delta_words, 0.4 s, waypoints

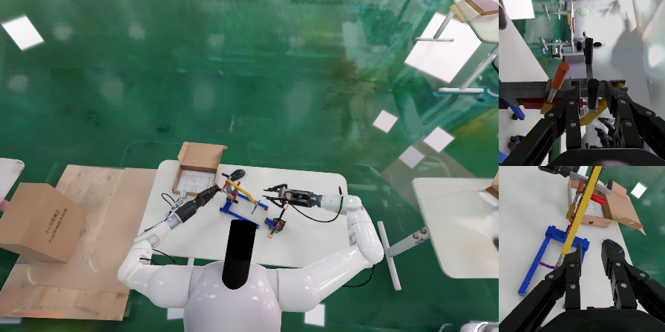R 99 1220 590, -81 47 35, 21 -33 92, 25. L -154 1256 634, 73 1 69, 1 -100 0, 30. Camera 1495, 1 85 52, 100 -1 0

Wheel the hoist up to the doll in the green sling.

R up 1 tipaway 0 close 1 L left 2 down 1 tipaway 0 close 26
